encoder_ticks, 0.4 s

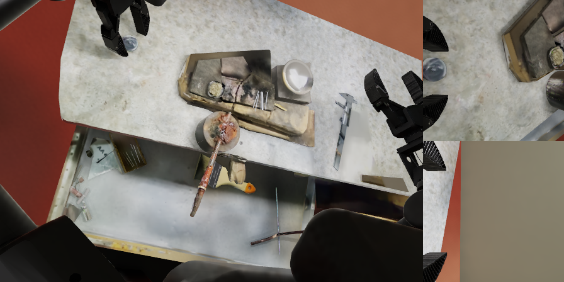R joints 3 -17 -32 -146 -22 68 29, 482 -329 236, 93 26 -27, 26 -96 -2, 105. L joints -63 47 -68 -76 7 -3 -84, 470 199 33, -22 -42 -88, -90 44 2, 63. Camera 112 236 722, 23 -34 -91, 13 -92 37
2083,1855,1679,390,1796,2821,2379,105,1335,2585,1274,1186,2129,2013,1094,63

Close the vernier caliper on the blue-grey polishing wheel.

2083,1855,1679,390,1796,2821,2379,105,1315,2599,1287,1150,2141,2039,1077,63
